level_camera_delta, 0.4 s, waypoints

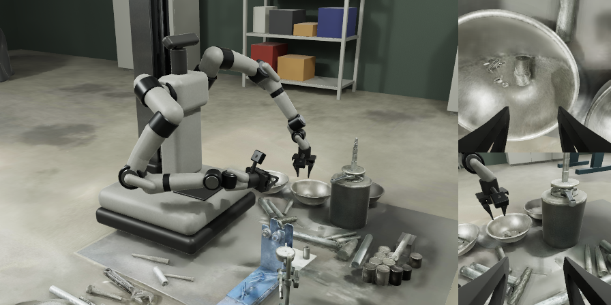R 160 672 1574, 76 15 63, 63 6 -77, 49. L 341 812 1923, 1 100 -1, -95 1 32, 44. Base. Camera 947, 0 34 94, 100 0 0

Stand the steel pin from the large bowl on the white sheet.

R500500500500500500501 L522496483501512500501 B500500500
